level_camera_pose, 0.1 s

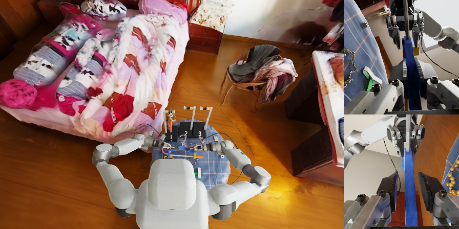R 88 1263 492, -99 5 -9, 3 96 27, 29. L 24 1263 498, 97 4 -25, -3 -96 -28, 10. Camera 1442, -1 84 54, 100 1 0
R522816373401505491503596527029 L506816374597504475497404472010

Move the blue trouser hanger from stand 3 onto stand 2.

R529815376401505491503596527030 L506816374597504475497404472000
